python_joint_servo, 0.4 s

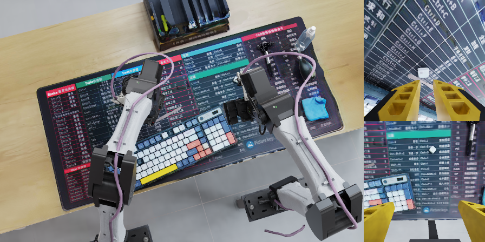R joints 8 74 61 -59 3 8, 271 -219 141, 31 0 -95, 0 -100 0, 94. L joints -29 122 94 -62 2 -78, 352 47 32, -1 -3 -100, 75 -66 1, 19. Camera 53 43 1223, 21 -7 -98, -28 -96 0
right.servo_j([0.141, 1.294, 1.065, -1.028, 0.044, 0.135])
right.gripper.move(0.094)
left.servo_j([-0.509, 2.138, 1.645, -1.073, 0.032, -1.356])
left.gripper.move(0.019)

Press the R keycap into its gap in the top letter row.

left.servo_j([-0.508, 2.124, 1.645, -1.096, 0.003, -1.369])
